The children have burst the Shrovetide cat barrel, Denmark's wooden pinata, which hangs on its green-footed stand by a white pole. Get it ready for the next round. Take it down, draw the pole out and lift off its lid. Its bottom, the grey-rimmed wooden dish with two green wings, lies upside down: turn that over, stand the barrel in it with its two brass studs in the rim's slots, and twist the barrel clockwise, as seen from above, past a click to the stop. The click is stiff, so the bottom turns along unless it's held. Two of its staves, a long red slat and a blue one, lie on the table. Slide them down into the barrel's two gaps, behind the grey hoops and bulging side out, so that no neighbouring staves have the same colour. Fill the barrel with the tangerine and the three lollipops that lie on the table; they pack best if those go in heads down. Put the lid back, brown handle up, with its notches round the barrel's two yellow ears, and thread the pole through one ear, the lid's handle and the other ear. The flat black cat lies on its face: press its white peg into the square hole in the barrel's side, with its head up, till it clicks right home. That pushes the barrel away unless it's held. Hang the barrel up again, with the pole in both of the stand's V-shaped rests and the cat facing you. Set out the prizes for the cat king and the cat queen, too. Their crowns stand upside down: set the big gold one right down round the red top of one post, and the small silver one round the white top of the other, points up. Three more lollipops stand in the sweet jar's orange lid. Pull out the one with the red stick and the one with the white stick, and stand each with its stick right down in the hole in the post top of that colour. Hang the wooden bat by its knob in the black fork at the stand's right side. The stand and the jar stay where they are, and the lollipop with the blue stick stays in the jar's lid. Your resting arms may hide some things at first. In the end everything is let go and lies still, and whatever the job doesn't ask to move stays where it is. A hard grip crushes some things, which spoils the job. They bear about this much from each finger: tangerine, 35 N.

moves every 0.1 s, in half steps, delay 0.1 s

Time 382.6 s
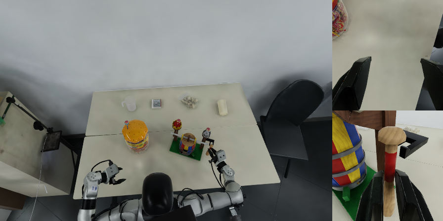C555 R565760363458516589590500543010e575722292 L444758323570564532542499409056e416733263

R503498512
R505498512
R504496508e502510492
R504496506e503508490
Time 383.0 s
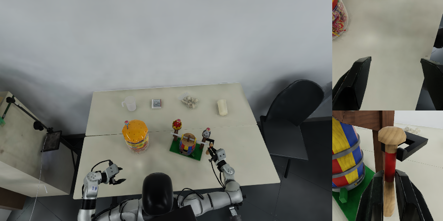C555 R565761364458516589590501543010e575724292 L444758323570564532542499409056e416733263

R500492504
R500488508
R500492504
R500496502
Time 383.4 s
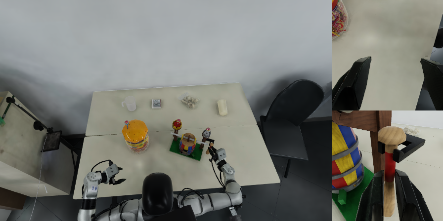C555 R565760365458516589590501543010e576724291 L444758323570564532542499409056e416733263

hold
hold
R502498506
R505496512
R507498516
